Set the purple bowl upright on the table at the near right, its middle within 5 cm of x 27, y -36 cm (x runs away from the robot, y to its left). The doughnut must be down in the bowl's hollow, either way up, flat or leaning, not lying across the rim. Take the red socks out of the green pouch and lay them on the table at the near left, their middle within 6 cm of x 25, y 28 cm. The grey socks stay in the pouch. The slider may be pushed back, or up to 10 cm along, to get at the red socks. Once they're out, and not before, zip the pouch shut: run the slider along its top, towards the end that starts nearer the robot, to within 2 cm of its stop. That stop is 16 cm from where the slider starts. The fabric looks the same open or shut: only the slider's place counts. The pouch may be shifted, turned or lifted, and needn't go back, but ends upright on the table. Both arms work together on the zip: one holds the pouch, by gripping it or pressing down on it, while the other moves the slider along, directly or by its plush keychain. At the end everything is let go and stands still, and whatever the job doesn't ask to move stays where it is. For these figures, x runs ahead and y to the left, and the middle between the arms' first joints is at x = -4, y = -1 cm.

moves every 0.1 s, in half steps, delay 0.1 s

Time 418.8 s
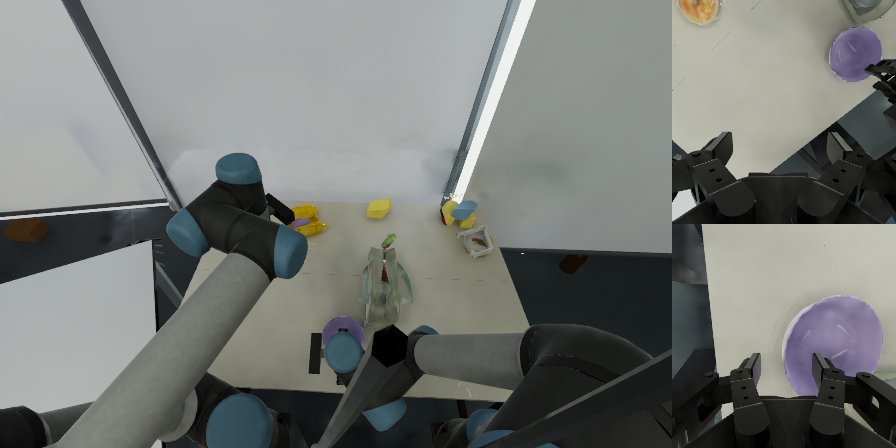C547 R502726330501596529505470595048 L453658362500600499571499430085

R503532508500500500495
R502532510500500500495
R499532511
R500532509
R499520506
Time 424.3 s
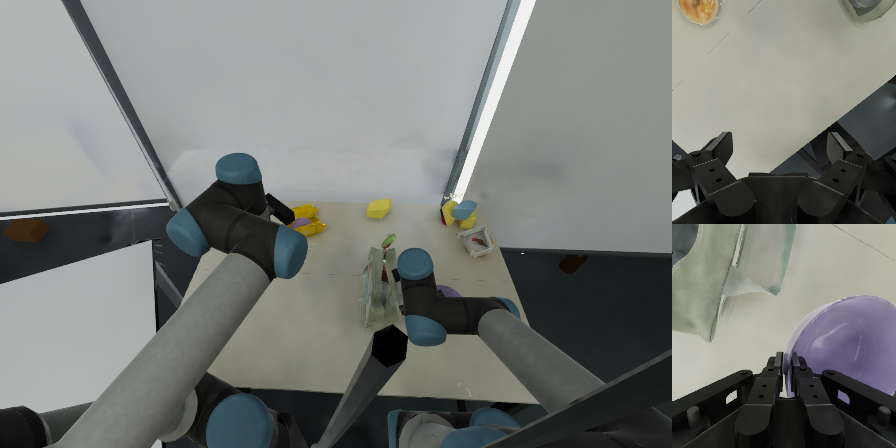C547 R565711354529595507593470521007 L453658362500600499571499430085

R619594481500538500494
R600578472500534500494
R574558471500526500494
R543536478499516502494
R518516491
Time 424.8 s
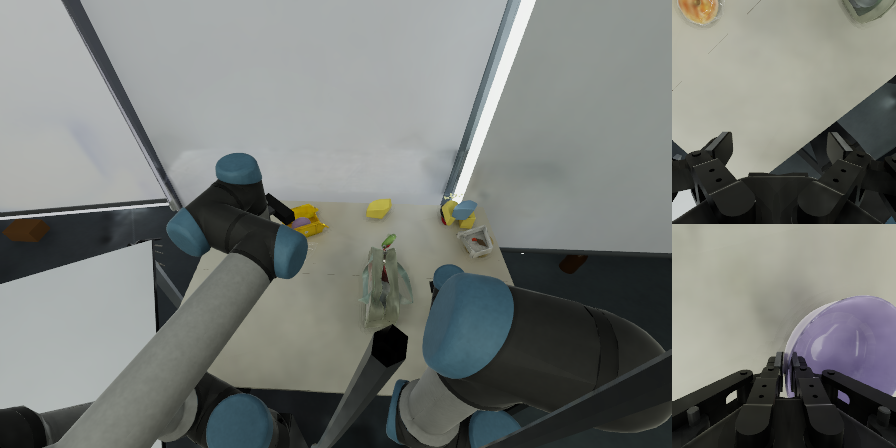C547 R590730350529596499595470495007 L453658362500600499571499430085

R504504497
hold
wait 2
R500514500
R500526500
R500534500
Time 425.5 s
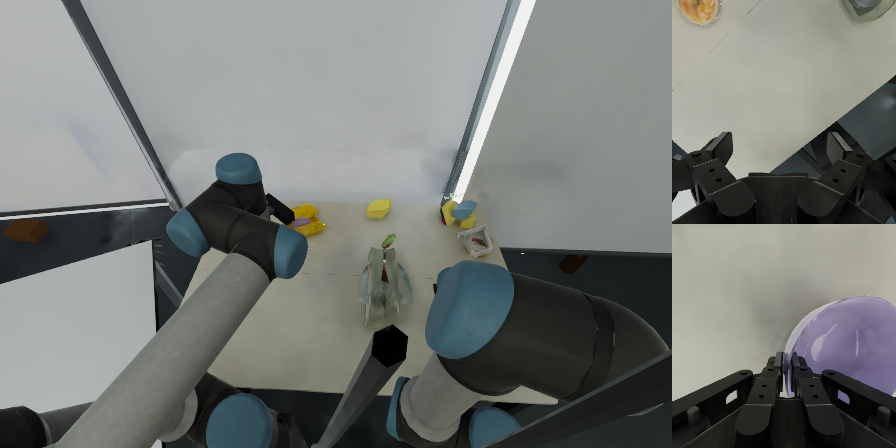C547 R590732349529596498596471494007 L453658362500600499571499430085

R498522499
R498510499
hold
R500502500500500500536
R500500500500500500536
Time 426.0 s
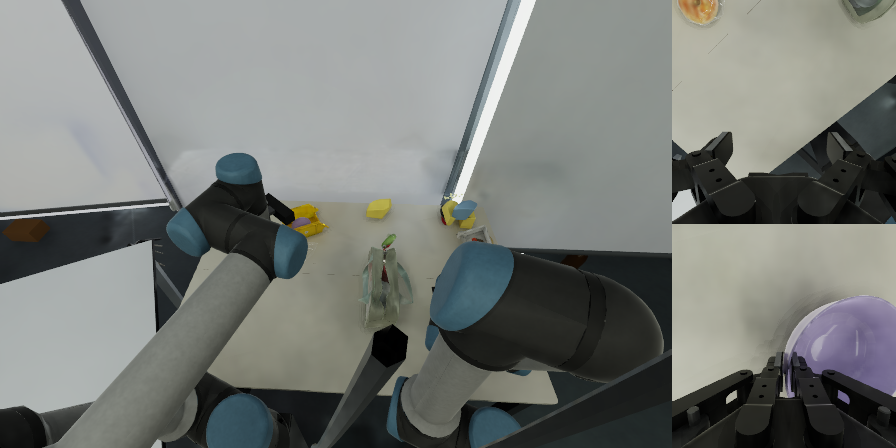C547 R590735349529596498596471494007 L453658362500600499571499430085

R500500500500500500536
R498500499500500500523
R500500500500500500511
hold
hold
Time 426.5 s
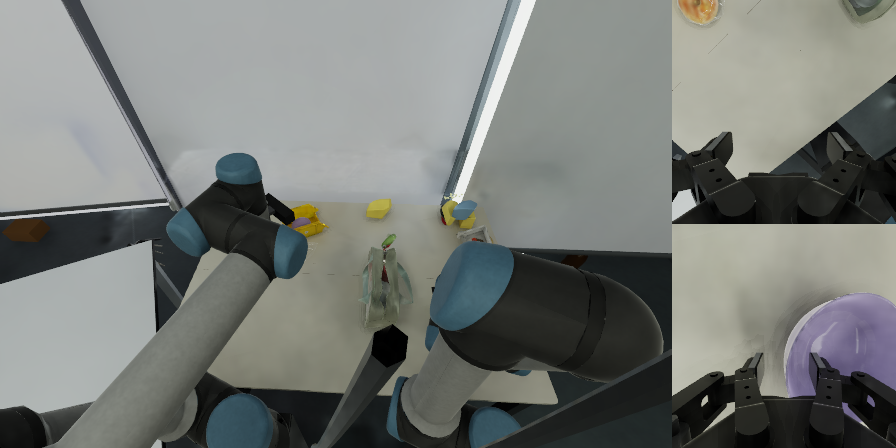C547 R590735349529596498596471494043 L453658362500600499571499430085

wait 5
R486456502500498500534
R471410504500498500534
R453382520501490498540
R447388533501484498528
R441396545501476498516
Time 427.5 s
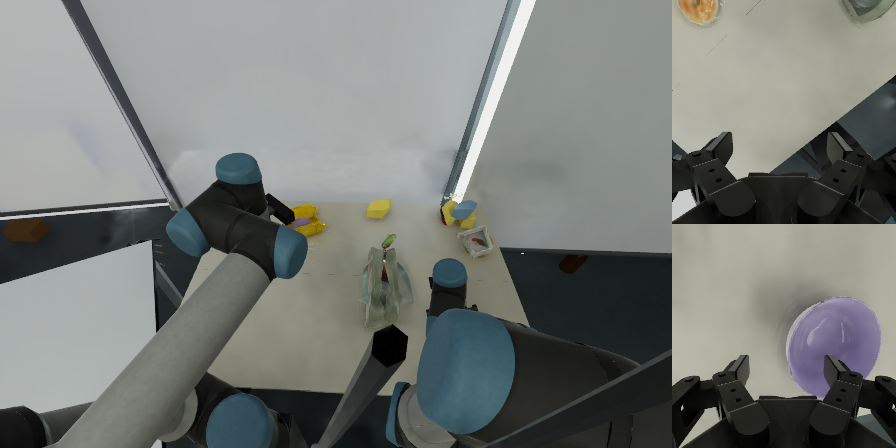C547 R583718352529596499596471500082 L453658362500600498571499430085

R441396550503472499500
R439400553503470499500
R438398552503470499500
R438400552501472498500
R437398550501470498500
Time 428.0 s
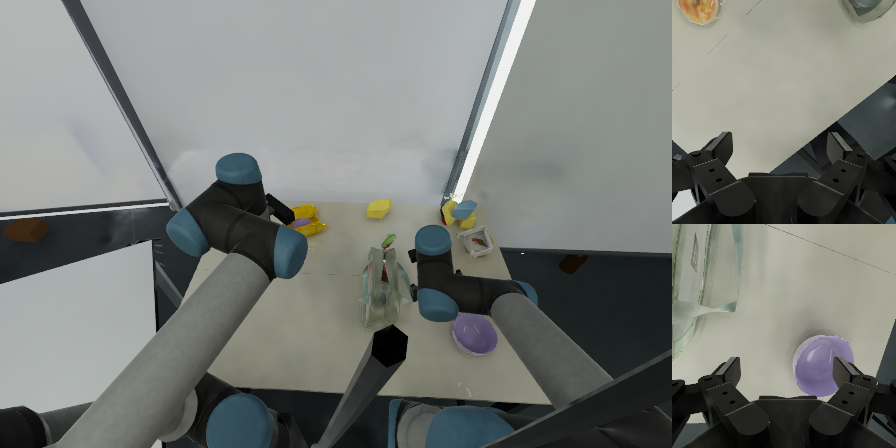C547 R569695363529595507593470520085 L453658362500600498571499430085

R460438532500482500500
R482474514500492500500
hold
hold
hold
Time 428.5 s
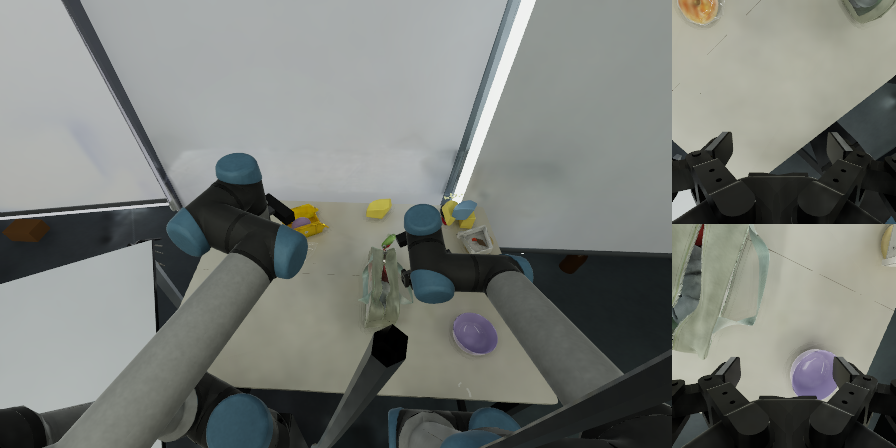C547 R564687367529595509591470528085 L453658362500600498571499430085

hold
R497498507500496500500
R486496529499488502500
R469496561497474501500
R448496592496462503500
R427502616496450503500
R407510637496440505500
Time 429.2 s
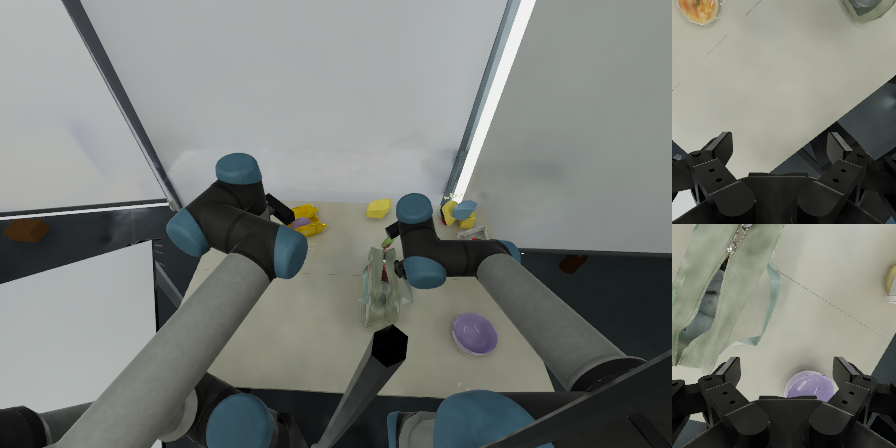C547 R556686382525596513583472547085 L453658362500600498571499430085

R387522650496432505500
R366536658496426505500
R350554655496424503500
R333570647496420503500
R324584634499420502500
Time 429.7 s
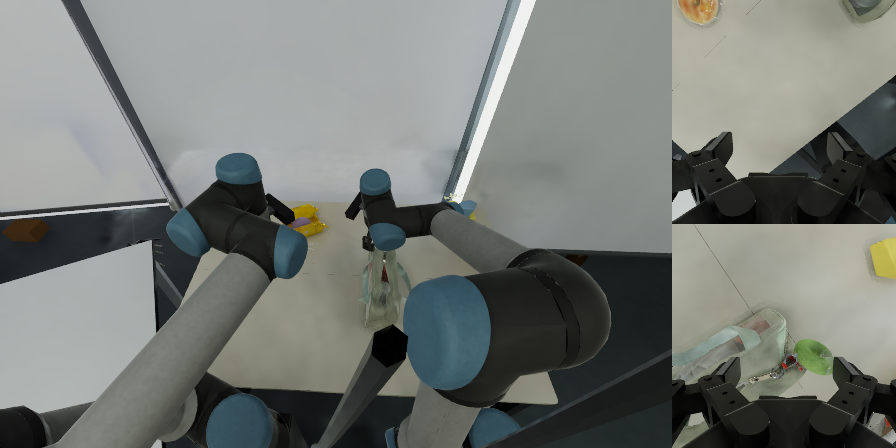C547 R529694414513597521549476584085 L453658362500600498571499430085

R319596616499422502500
R322604595502428501500
R333606574502434501500
R349600553502442501500
R372588537502450501500
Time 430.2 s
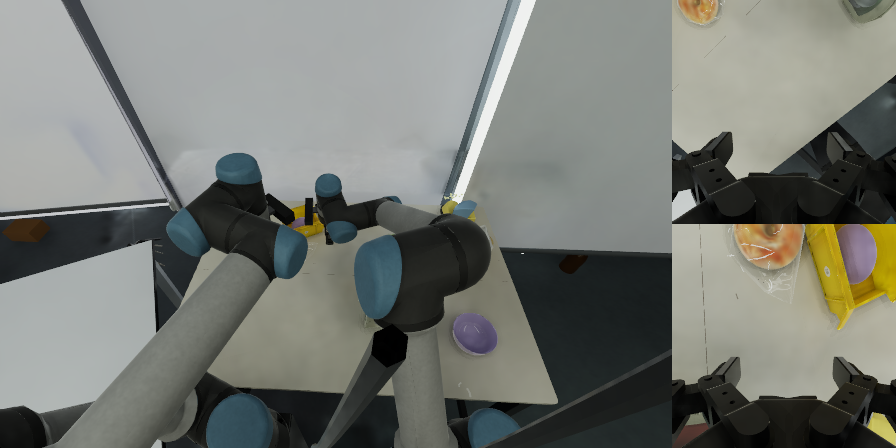C547 R486718439498597525490475596085 L453658362500600498571499430085

R403568523502462501500
R441544512502478501500
R474522503500490500500
R494508499
hold
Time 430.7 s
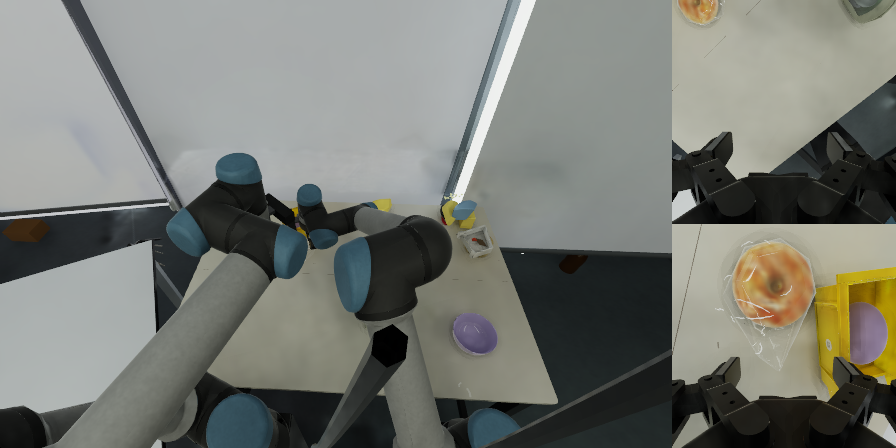C547 R473726442493597525474474593085 L453658362500600498571499430085

hold
hold
hold
R500512496488508497483
R504522491478518496483
R504530491474520494467
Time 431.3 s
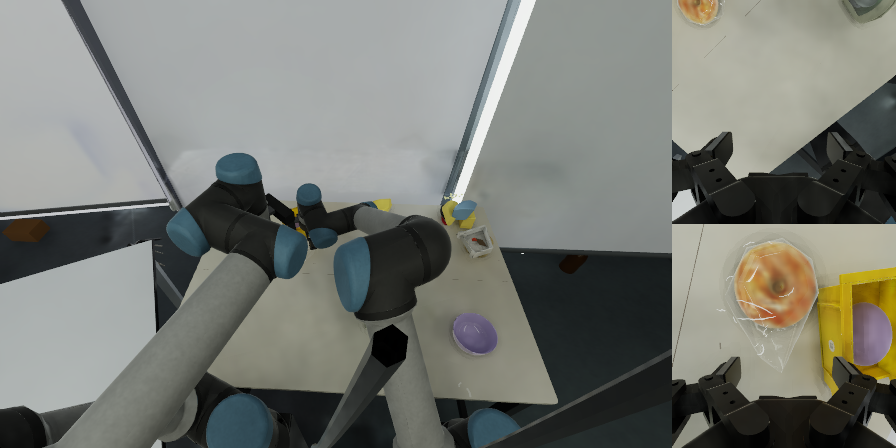C547 R473728441495598519478481595069 L453658362500600498571499430085

R505534494480516495481
R504534497482512496484
R504524497488510497500
R502522501494504499494
R504526502500502500494
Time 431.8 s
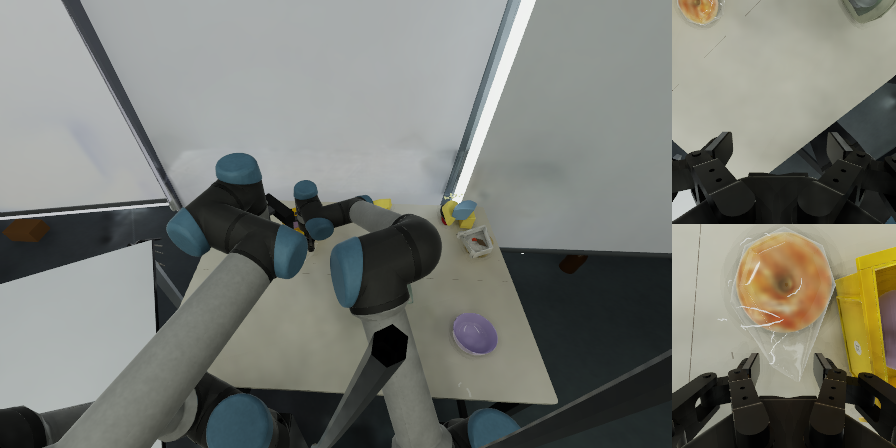C547 R474734440499600507486493599050 L453658362500600498571499430085

R503534504500500500495
R503532504
R504522502
R504508502
R504502502500502500460
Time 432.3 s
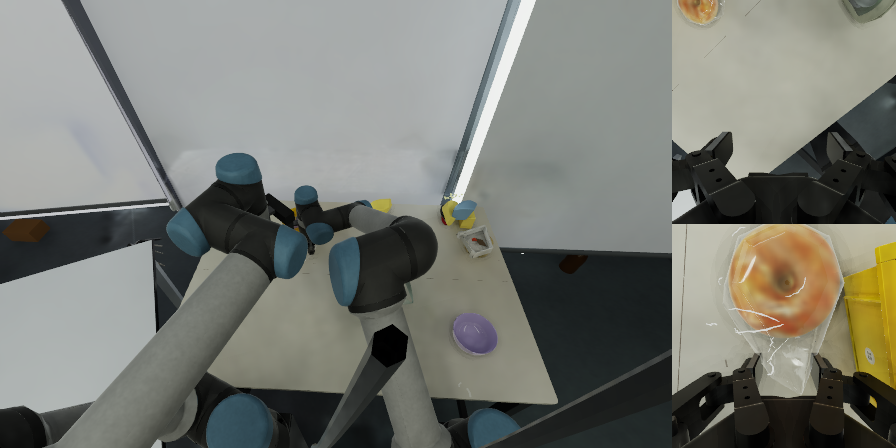C547 R474740441499600507486493599045 L453658362500600498571499430085

R504502502500502500460
R504502502500500500460
R504500502500500500472
R504500502500500500487
R502500501500502500492
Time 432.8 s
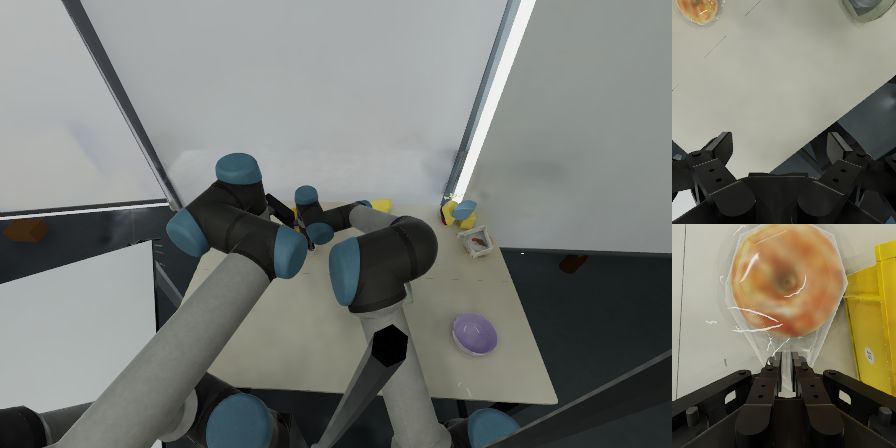C547 R474740441499600507486493599008 L453658362500600498571499430085

R502500501500500500492
R500500500500500500492
hold
hold
hold
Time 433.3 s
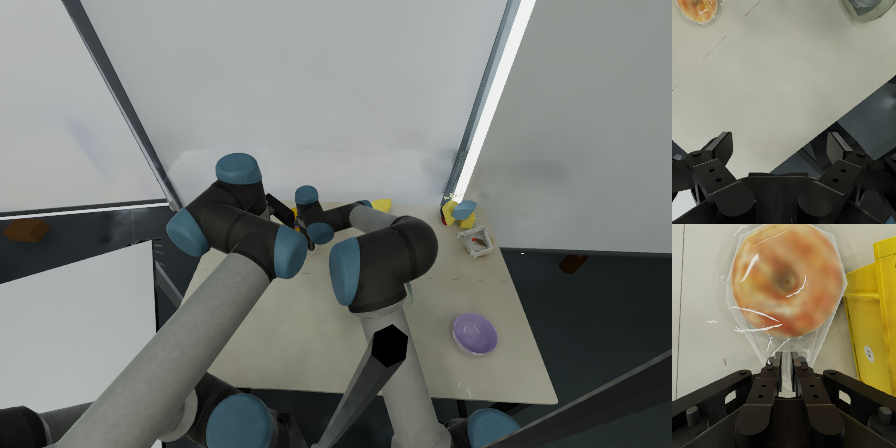C547 R474740441499600507487493599008 L453659362500600498571499430085

hold
R493456488
R485412475
R474378466498500499492
R469374468496500498492
R464374470492500498492
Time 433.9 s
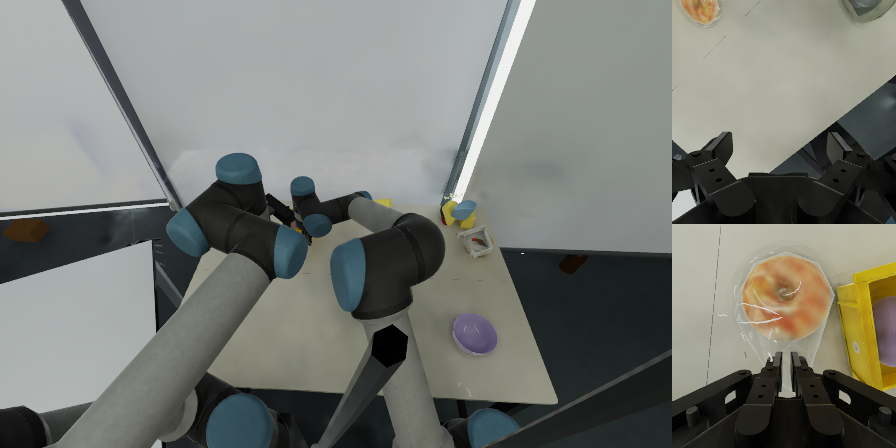C547 R471723436500600505487495599008 L453659362500600498571499430085

R463372471489502499492
R496376467491510500492
R529380463497520501492
R557384458502526501492
R562388458502528501492
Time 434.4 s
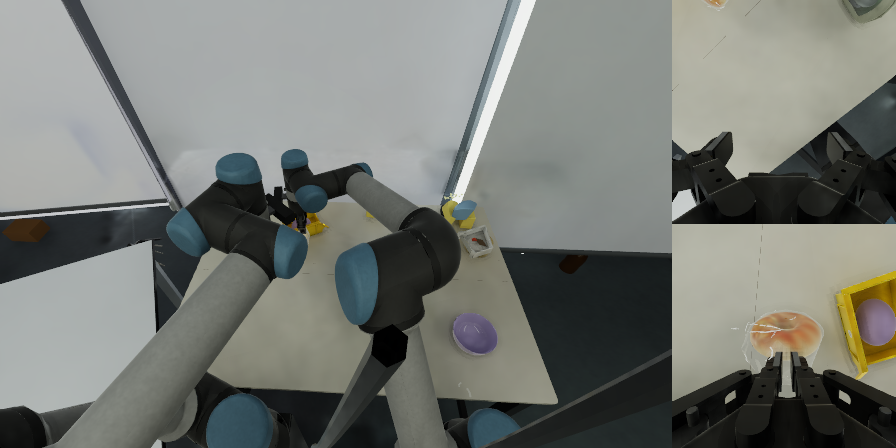C547 R472697428500600500497500600008 L453659362500600498571499430085

R568390459500528500492
R568392459500530500492
R569392457500530500492
R569394457502530501492
R571394458502528501492
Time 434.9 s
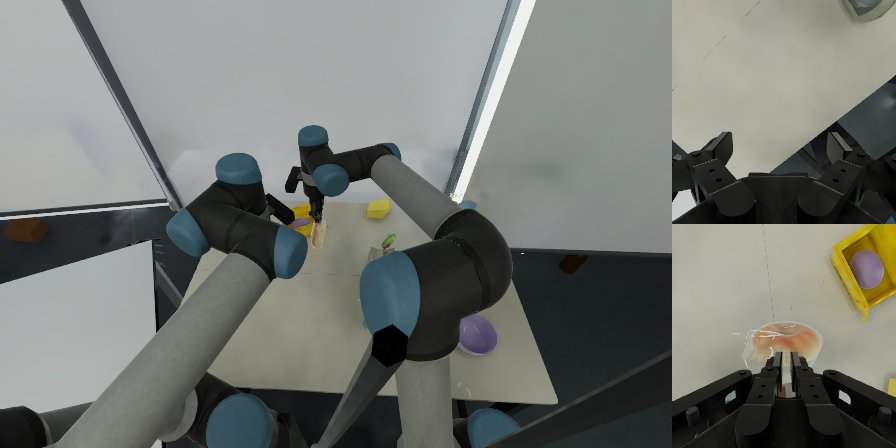C547 R488674419500600500520500598008 L453659362500600498571499430085

R571394458502528501492
R569394457500528500492
R570394455500530500492
R544430472500520500492
R519466487502508501492
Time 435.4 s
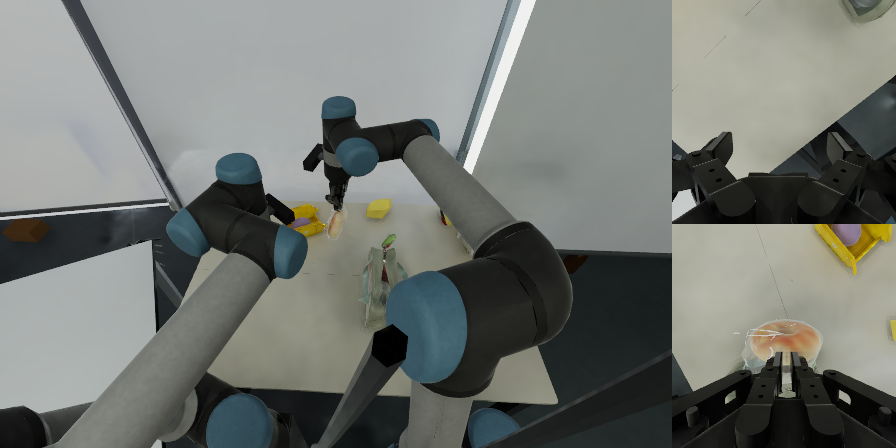C547 R503652410500600500541500591008 L453659362500600498571499430085

R500492500
R501494498
R501494498
R501494498
R500494500
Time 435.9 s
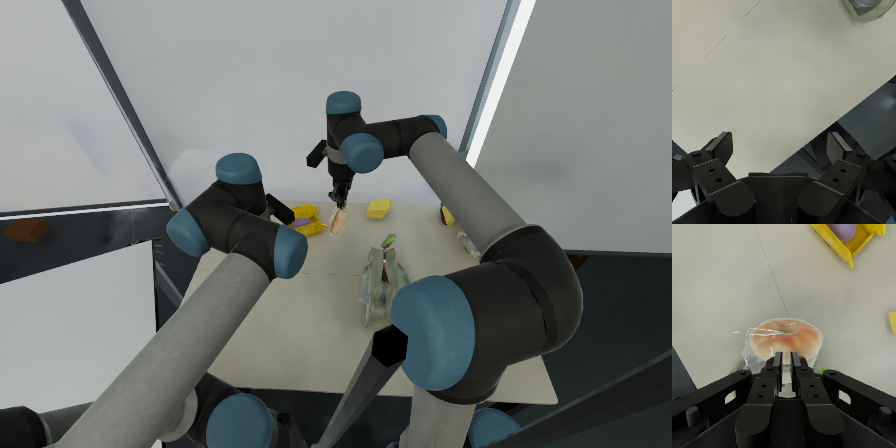C547 R503651410500600500541500591008 L453659362500600498571499430085

hold
hold
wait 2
R513502500
R553508501500502500492
R611518499500504500492
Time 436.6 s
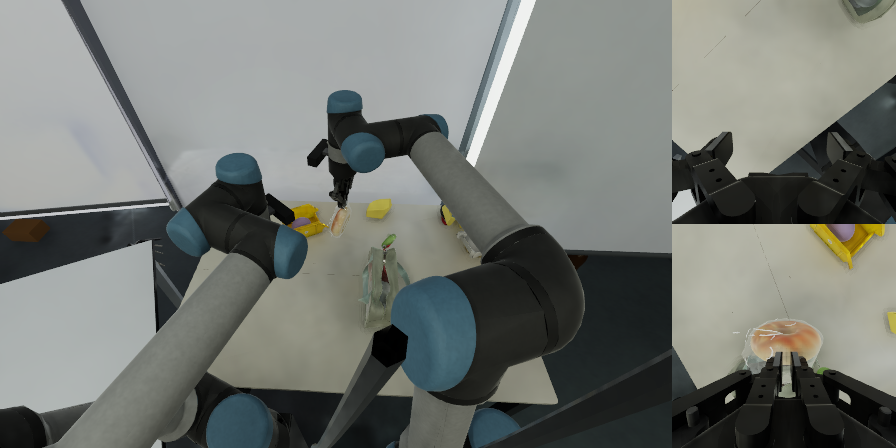C547 R506652410500600500541500591008 L453658362500600498571499430085

R665528492500508500492
R706540476500510500492
R731554452500512500492
R738566422500512500492
R735576392500512500492
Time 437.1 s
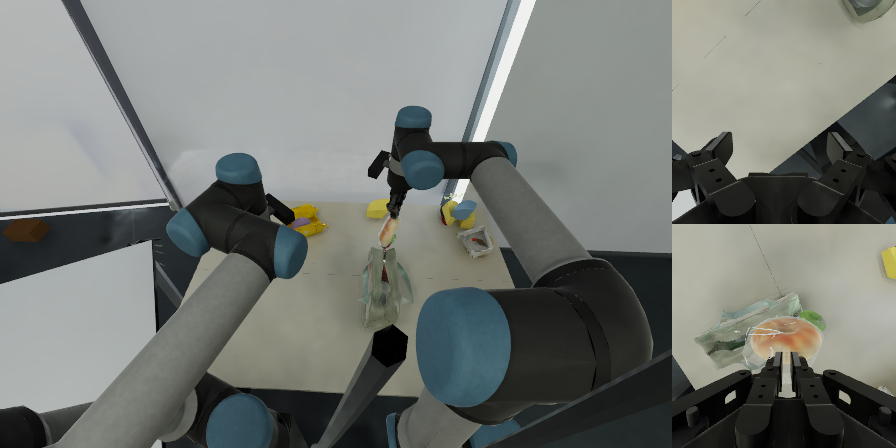C547 R552661402500600500548500587008 L453658362500600498571499430085

R715584367500512500492
R686592353500512500492
R652596346500512500492
R618596348500512500492
R585590361500510500492
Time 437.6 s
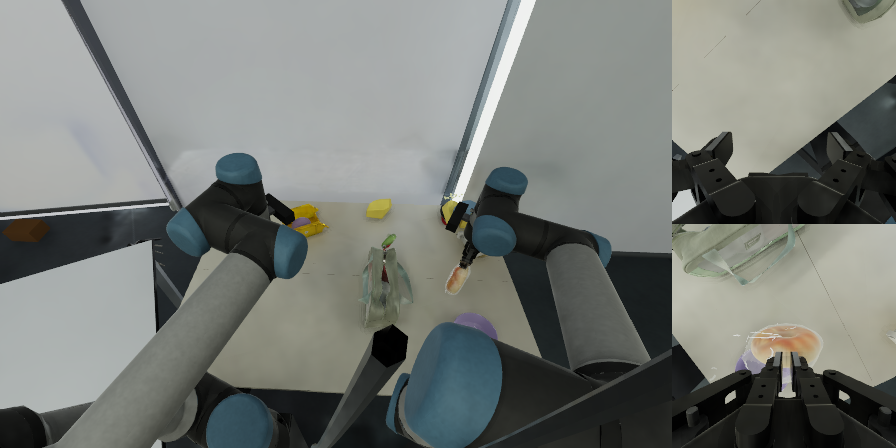C547 R593682369500600500557500582008 L453658362500600498571499430085

R557580383501508498492
R536562413501506498492
R518540447
R508518477
R501506494
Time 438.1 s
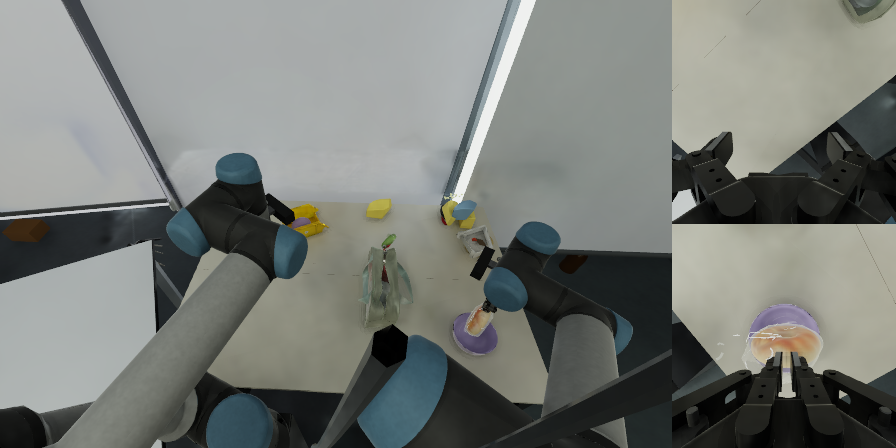C547 R602694351500600500560499580008 L453658362500600498571499430085

hold
hold
hold
hold
hold
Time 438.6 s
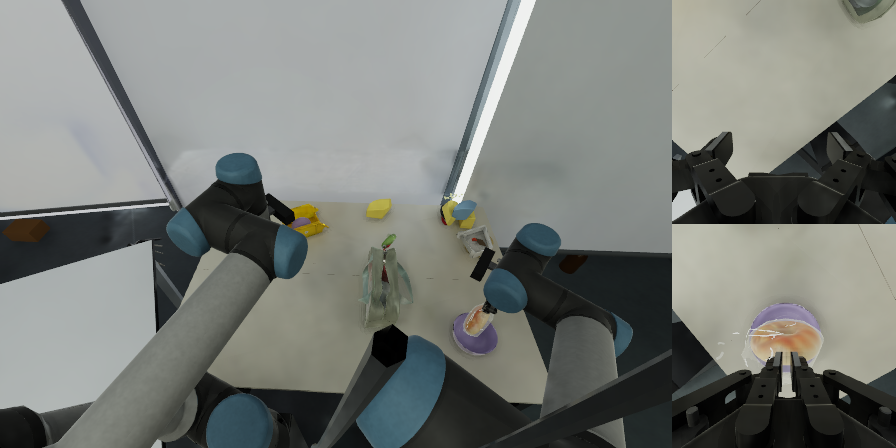C547 R602695350501600500560499580008 L453658362500600498571499430085

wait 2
R500514500
R499524502
R499534502
R499532502
R499534502
R499532502
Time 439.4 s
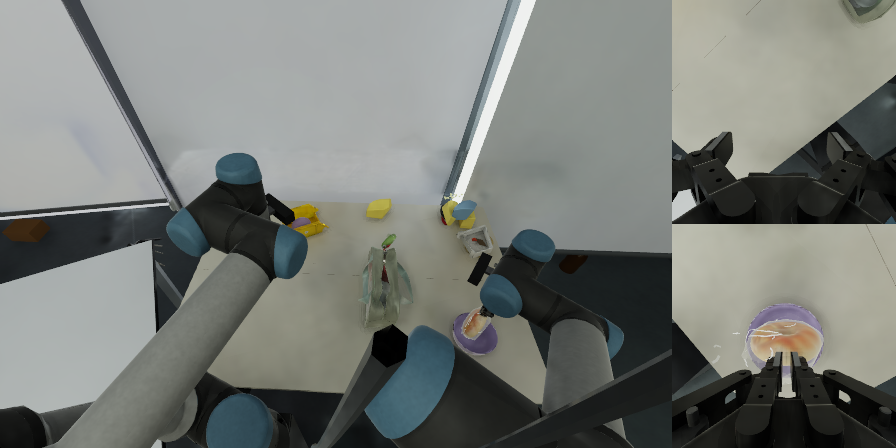C547 R602701351501600500560499580008 L453658362500600498571499430085

R499532502
R499532502
R497532501
R497532501
R498528499
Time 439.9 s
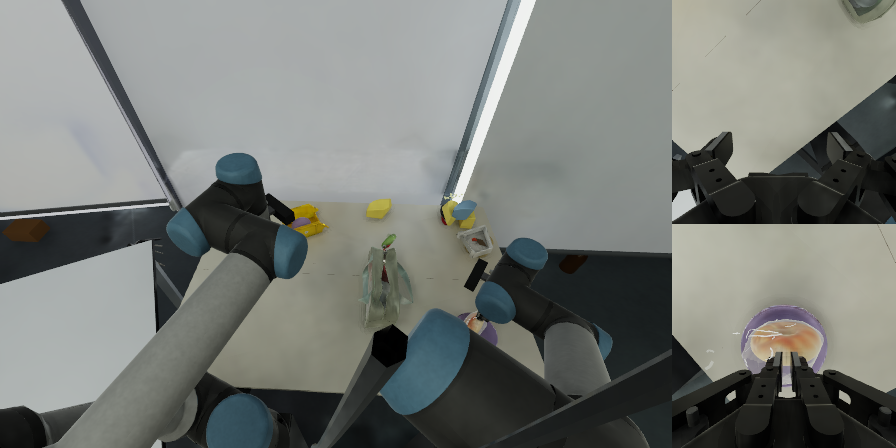C547 R602708351501600500560499580008 L453658362500600498571499430085

R507526494
R512524488
R518524486
R513516491
R516512490
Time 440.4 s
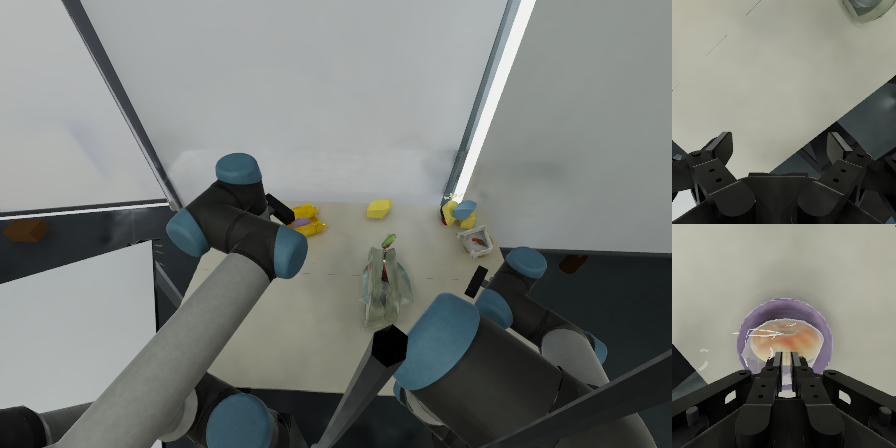C547 R604714349501600500560499580008 L453658362500600498571499430085

R518512486
R523514480
R518512484
R520512485
R519516487
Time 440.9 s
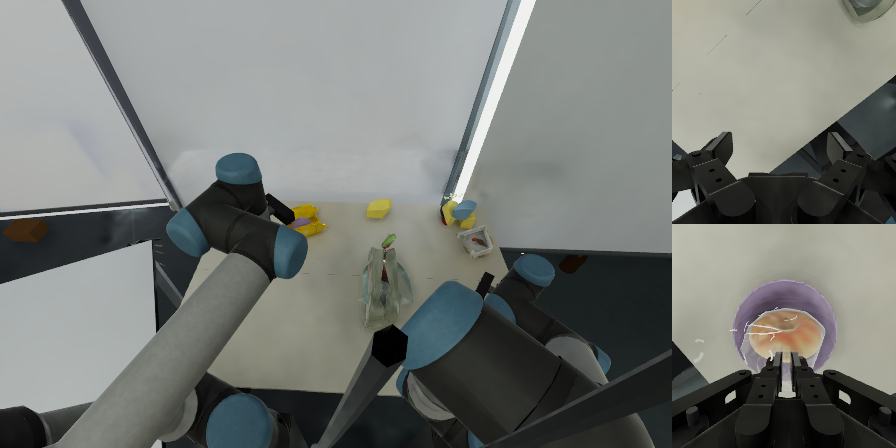C547 R608716346501600500560499580008 L453658362500600498571499430085

R523518484
R518516486
R518516486
R518518486
R520520485
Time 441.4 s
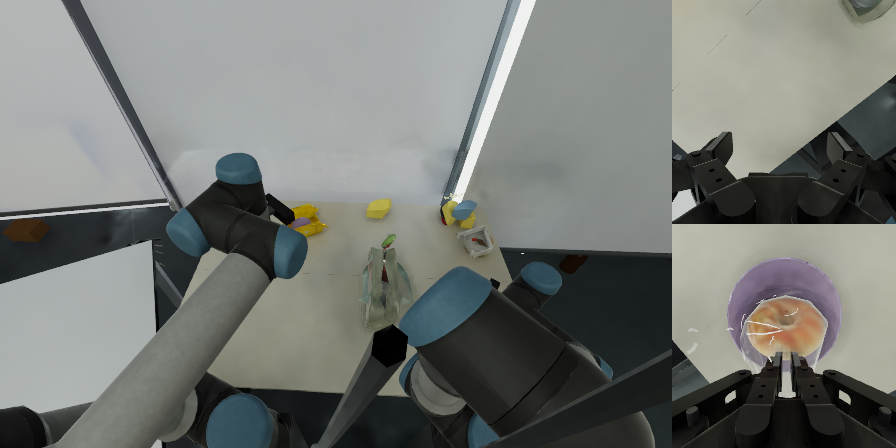C547 R613720343501600500560499580008 L453658362500600499571499430085

R515518487
R508510493
R501504498
R500500500499500502526
R500500500499500502526
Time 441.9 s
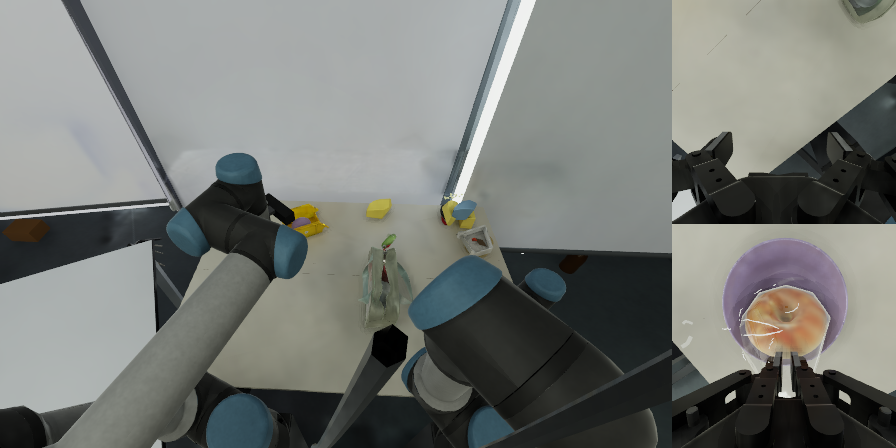C547 R615722341500600500560500580008 L453658362500600499571499430085

R502500501500500500526
R502500501500500500515
hold
hold
hold
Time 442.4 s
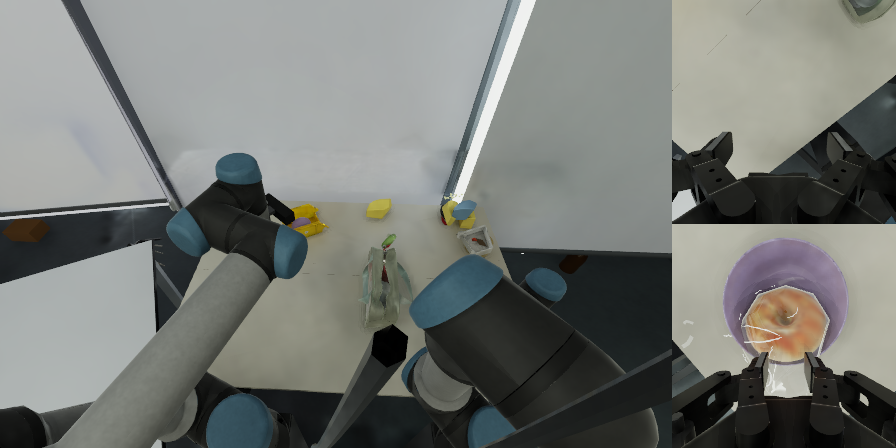C547 R615722341500600500560500580034 L453658362500600499571499430085

hold
hold
hold
hold
hold
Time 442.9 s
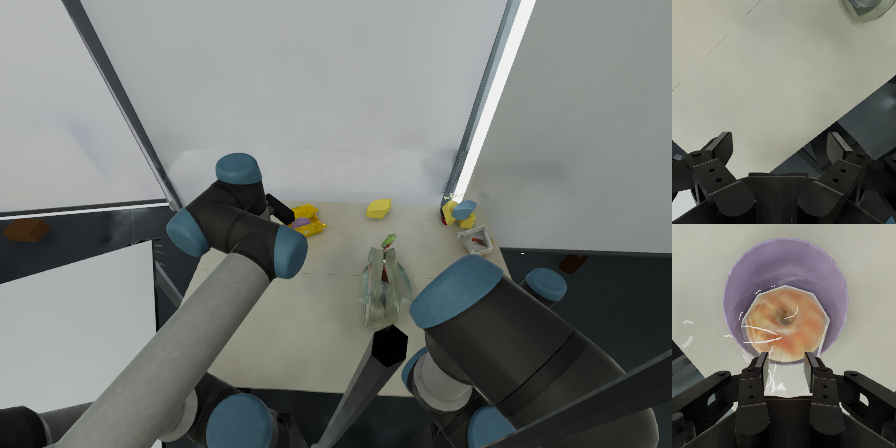C547 R615722341500600500560500580034 L453658362500600499571499430085

R500460500
R500420500
R501390503501500498469
R499392502501500498469
R477400507506500507467
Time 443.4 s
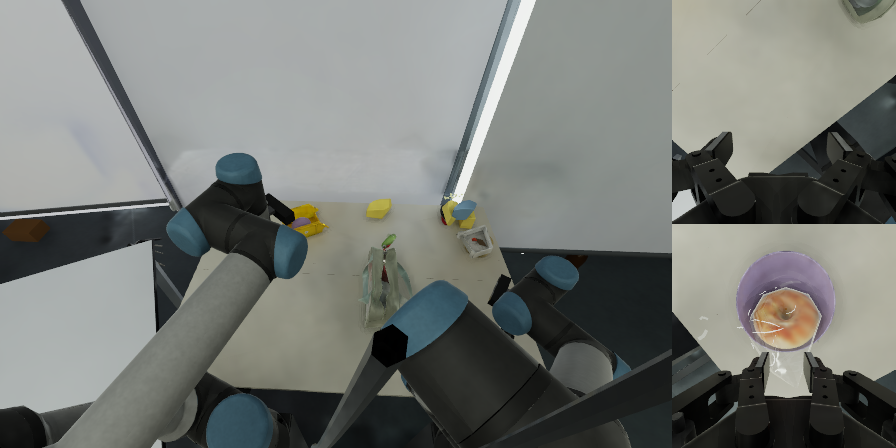C547 R615706341500600500560500580017 L453658362500600499571499430085

R453406511508498515483
R437412517513496519500
R435414516513494519500
R457446511507496512500
R482476505
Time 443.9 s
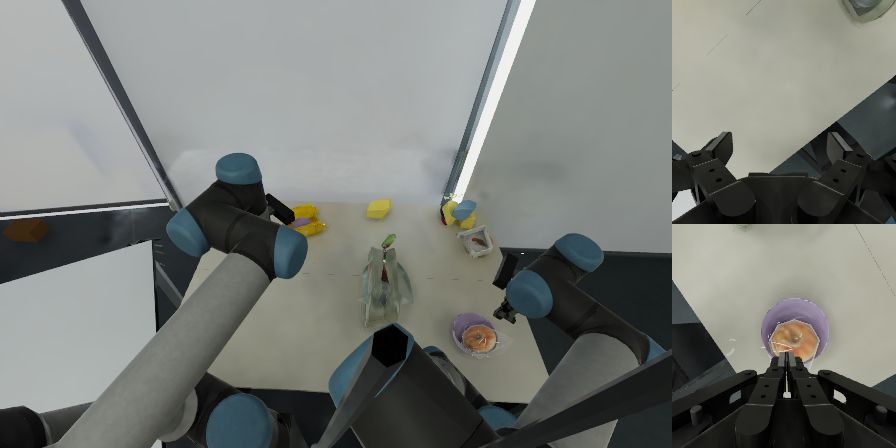C547 R604688344488599507558502581001 L453658362500600499571499430085

hold
hold
hold
R489508504503496504499
R462528511505488518499
R422552521510478536499
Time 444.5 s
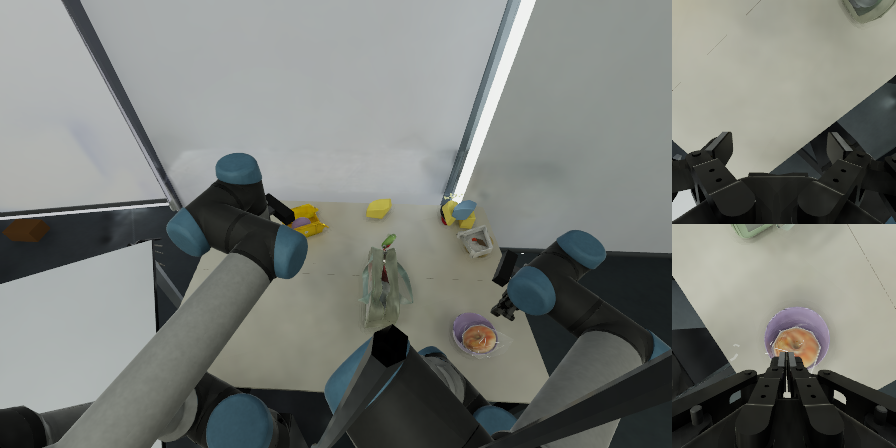C547 R602687344485599508557502582001 L453658362500600499571499430085

R383570529514470555499
R351574534521468568499
R334566532528470577499
R327548529533478580499
R336528529535488576499
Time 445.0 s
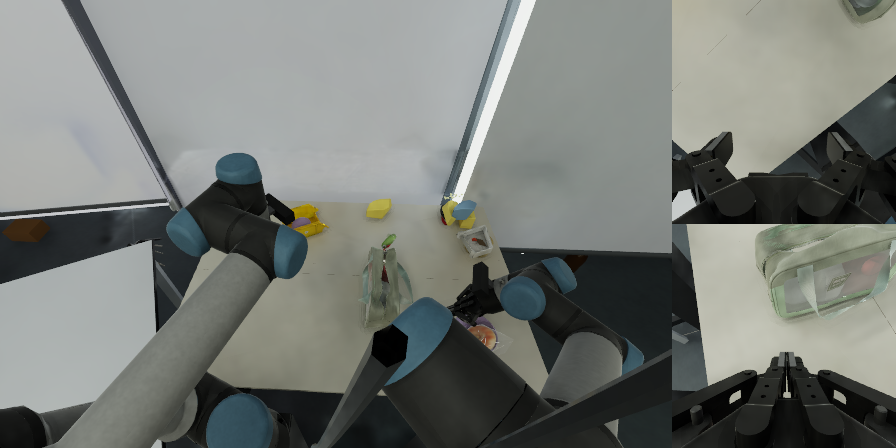C547 R568703352434574515531509595001 L453658362500600499571499430085

R354512528534498569499
R380502525531506561499
R407496520525512550499
R433494515518512537499
R460496510509508522499
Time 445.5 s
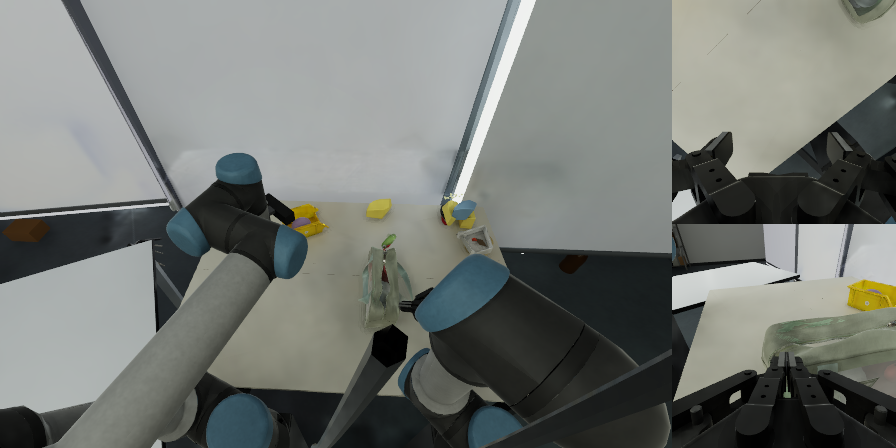C547 R543703358411532532534500594001 L453658362500600499571499430085

R481500502504504511499
R493502497
R495502496
R496500498
R496500498
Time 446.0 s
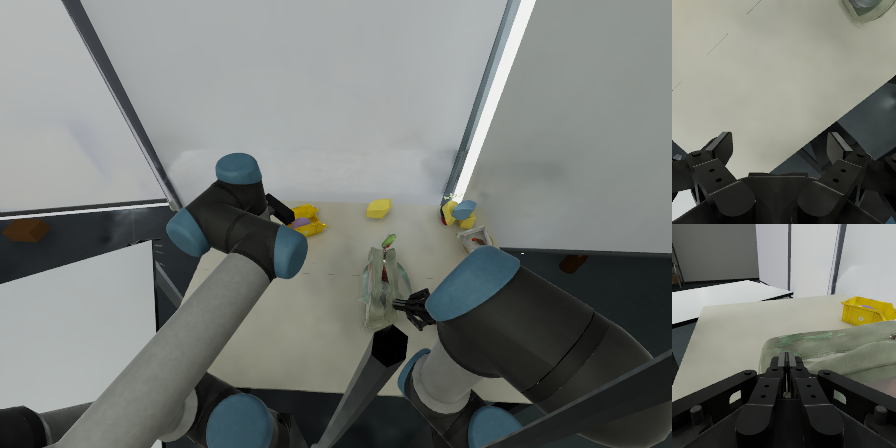C547 R540703359410528534535500594001 L453658362500600499571499430085

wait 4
L516506514502506501500
L557520547504522502500
L619542589507542503500
L684568616511562505500
L738592614515574505500
L771612590515580505500
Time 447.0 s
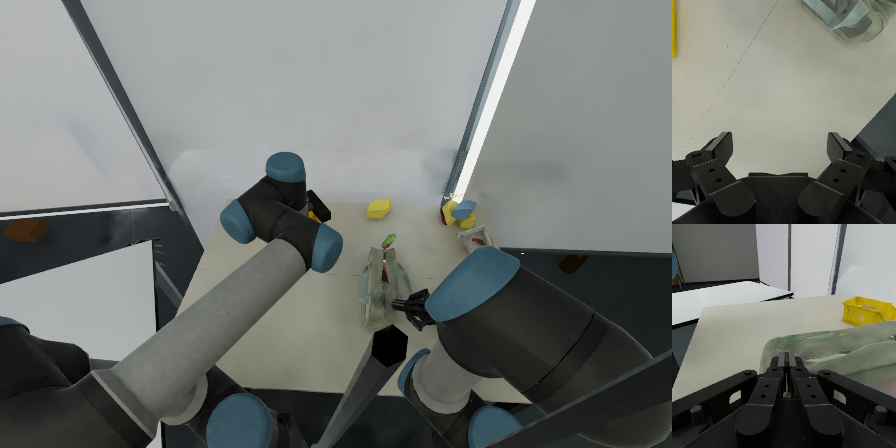C547 R540703359410528534535500594001 L483670381498600506542506410085

L779622554515578505500
L756622519514572504500
L707604493513556502500
L632568487508536502500
L560530491504516502500
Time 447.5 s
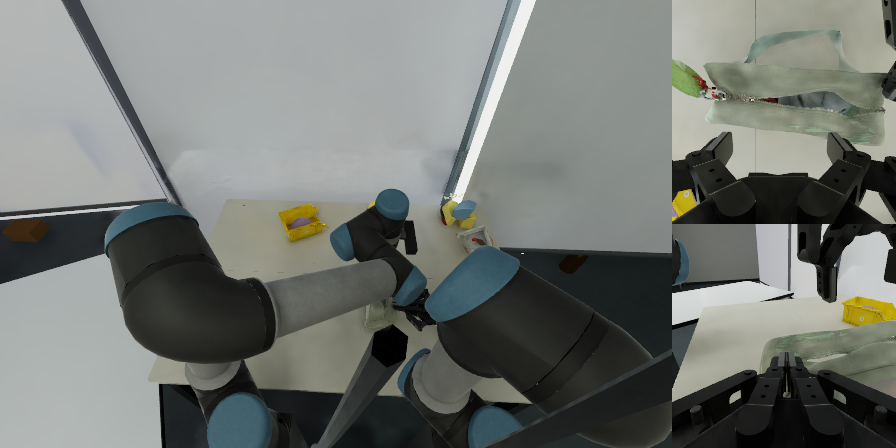C547 R540703359410528534535500594001 L536694386501599517493517402085

L514506498
hold
hold
hold
R500508500 L499508502500500500464
R497516501 L499516502500500500464
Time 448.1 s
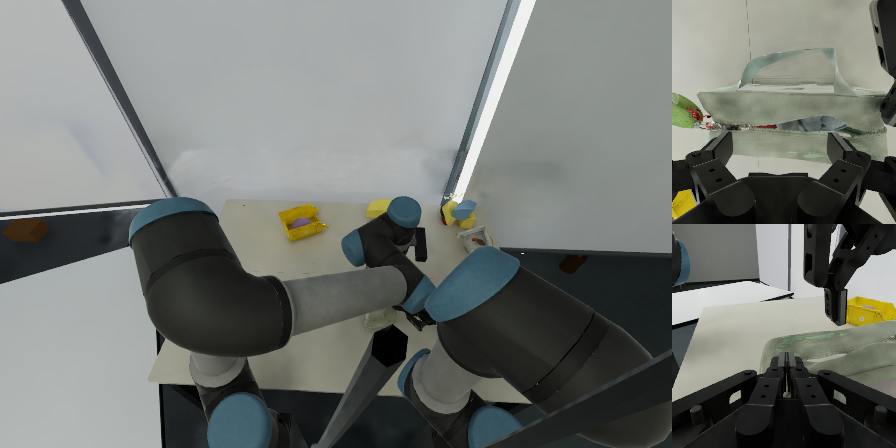C547 R540703359410528534535500594001 L538695386501599517491517402082

R496522503 L498520504500500500467
R496520503 L496518503500500500483
R499518502 L495518502
R499516502 L495516502
R499512502 L496514500
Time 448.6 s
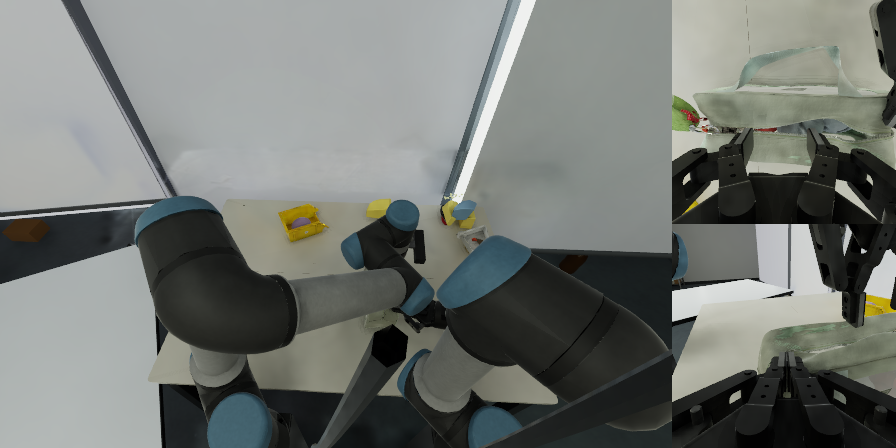C547 R540707359410528534535500594001 L537699387502598517491517402050

R499506502 L497512501500500500496
L498514499
L498514499
L496514498
L496514498
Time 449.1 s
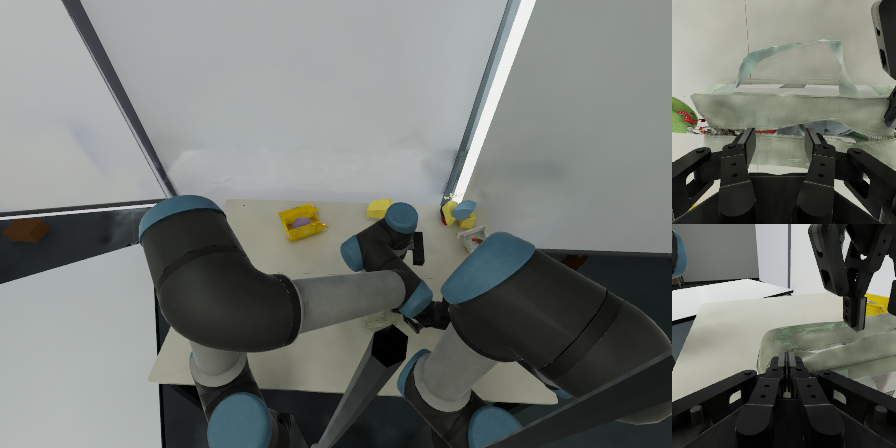C547 R539708359410528534535500594001 L537700387502598517491518402046

L498514499
L498512499
L498510499
L496510498
L496510498
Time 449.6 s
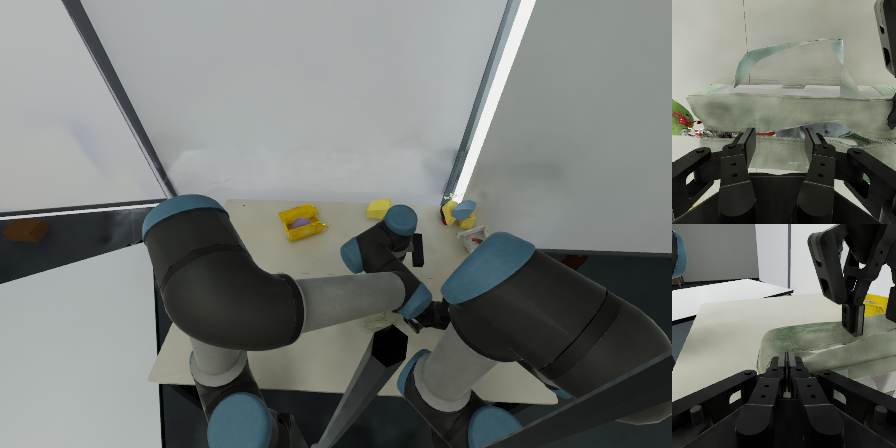C547 R539708359410528534535500594001 L537702387502598517491518402046

L496510498
L497510501
L497510501
L498510499
L498510499
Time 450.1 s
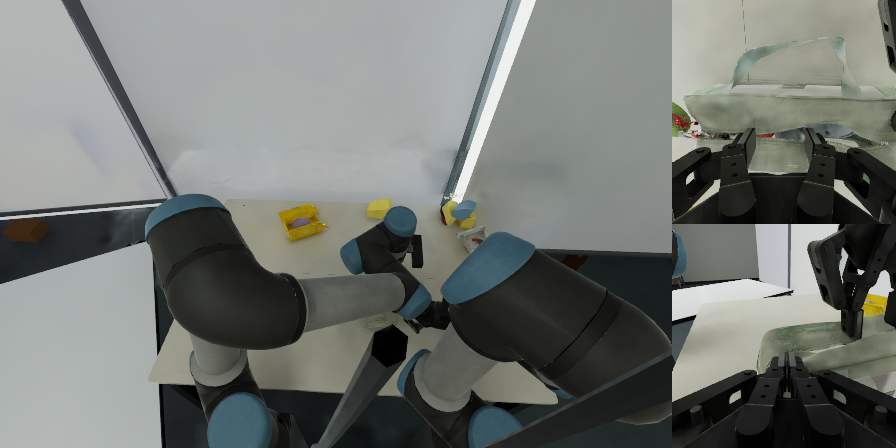C547 R539708359410528534535500594001 L537704387502598517491518402046

L496510498
L496510498
L496508498
L498506499
L498506499
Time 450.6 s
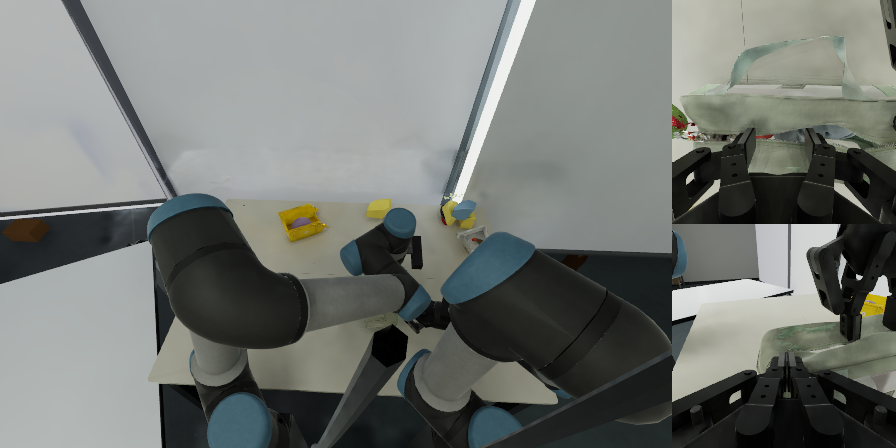C547 R539708359410528534535500594001 L537705387502598517491518402046

L498504499
hold
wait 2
L500510509503500499500
L500518518507500499500
L500522524511500501500
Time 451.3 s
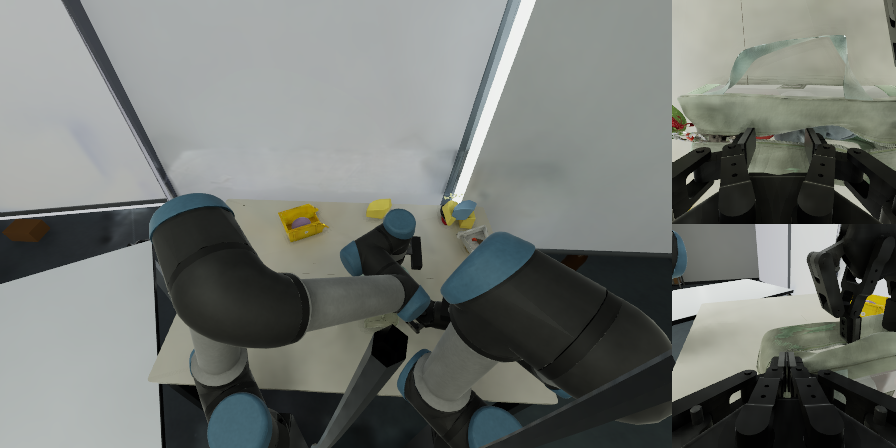C547 R539708359410528534535500594001 L537707388502598519491519402046

L500520524511500501500
L501518527511500501500
L502516529512500499500
L501514531512500499500
L502514529512500499500
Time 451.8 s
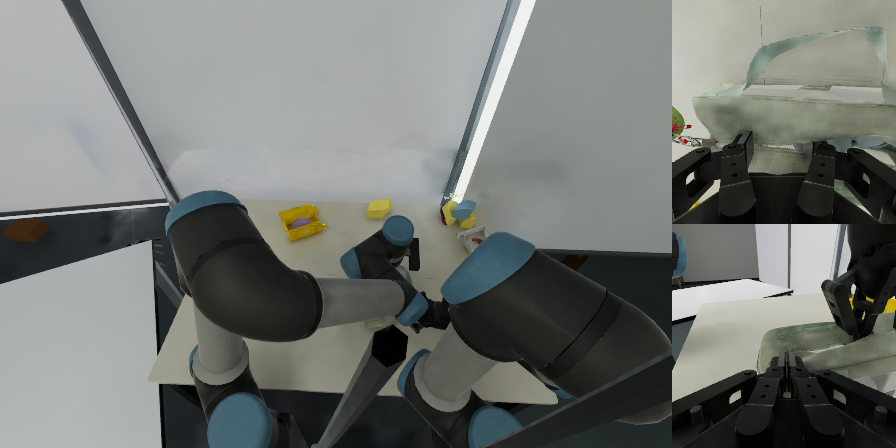C547 R539708359410528534535500594001 L537710395503596528491528404046

L502516529512500499500
L502518528512500499500
L501520527512500499500
L501522525511500501500
L501524522511500501500
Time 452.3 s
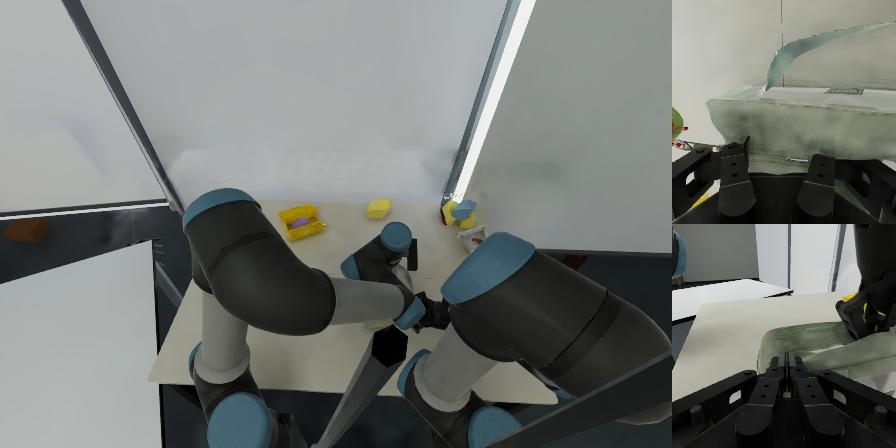C547 R539708359410528534535500594001 L538714401504593537492537407046

L502528519509500500500
L501528516509500500500
L501528516509500500500
L499530511507502499500
L502532505504502500500
